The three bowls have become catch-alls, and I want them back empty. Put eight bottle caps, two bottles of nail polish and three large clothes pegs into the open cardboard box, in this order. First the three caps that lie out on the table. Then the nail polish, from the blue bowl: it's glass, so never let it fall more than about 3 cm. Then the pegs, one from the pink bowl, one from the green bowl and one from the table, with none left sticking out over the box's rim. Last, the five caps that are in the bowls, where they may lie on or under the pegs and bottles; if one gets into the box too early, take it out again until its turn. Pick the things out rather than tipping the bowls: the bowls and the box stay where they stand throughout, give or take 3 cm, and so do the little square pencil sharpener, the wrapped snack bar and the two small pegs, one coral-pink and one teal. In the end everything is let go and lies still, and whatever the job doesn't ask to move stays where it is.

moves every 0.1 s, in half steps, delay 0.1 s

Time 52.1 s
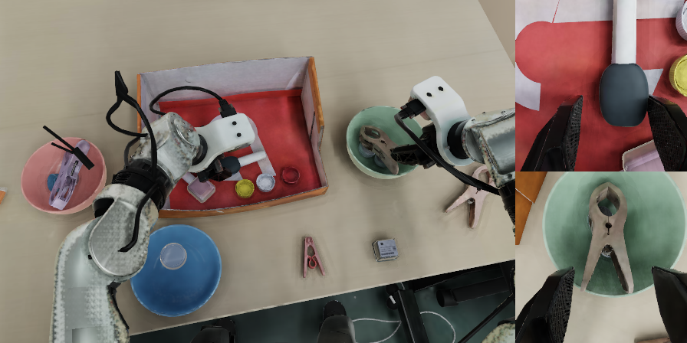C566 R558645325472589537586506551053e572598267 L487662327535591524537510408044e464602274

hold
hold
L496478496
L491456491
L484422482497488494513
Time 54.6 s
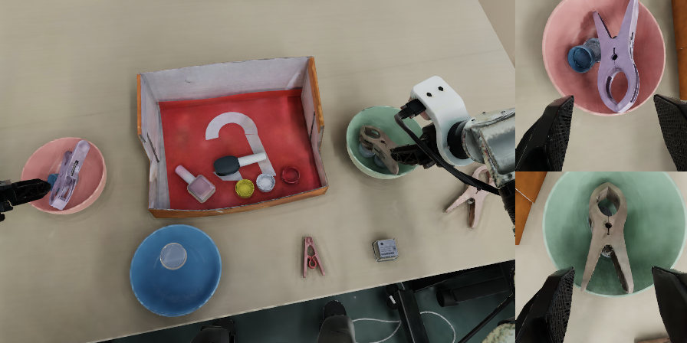C566 R558645325472589537586506551053e572598267 L419641309523581553596472501056e428590248

L508502505
L508500503
L508502503
L508502501
L508502501
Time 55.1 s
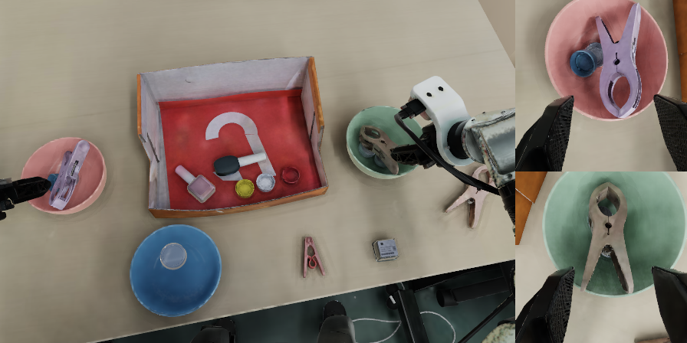C566 R558645325472589537586506551053e572598267 L419642309522581554596472502056e428591248

L506500501
hold
hold
hold
L509516513
L517532526
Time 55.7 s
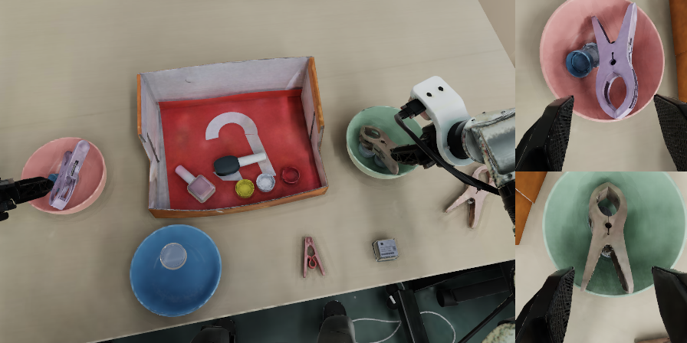C566 R558645325472589537586506551053e572598267 L420642309524580555596471501056e428592249

L520544536
L516544540
L510538535
L505532531
L500522522
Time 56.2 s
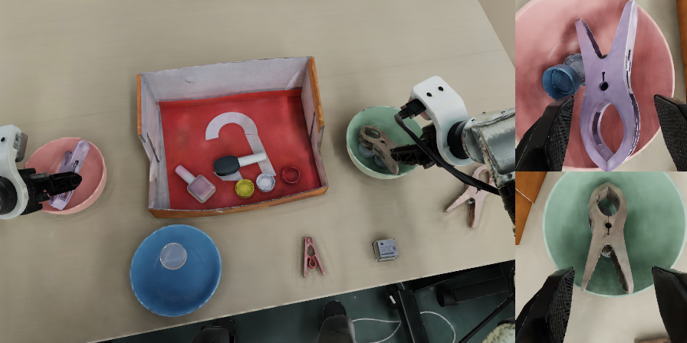C566 R558645325472589537586506551053e572598267 L426652316525581554595470500056e432597255

L498516516
L495506510
L494502503
L494500499500500502460
L494500499500500502460
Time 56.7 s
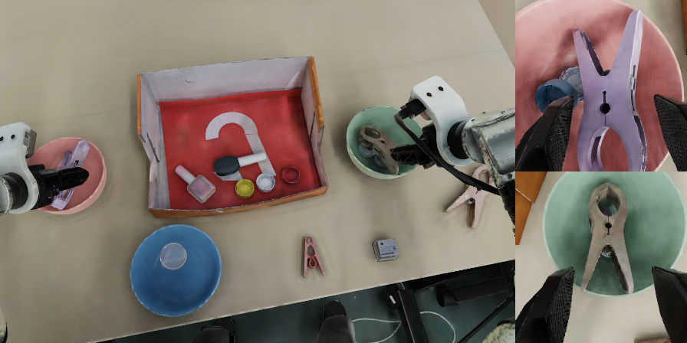C566 R558645325472589537586506551053e572598267 L426655319525580555595470501050e434600258

L494502497500500502460
L492502497498500504465
L494502497498500502465
L496500498498500502465
hold
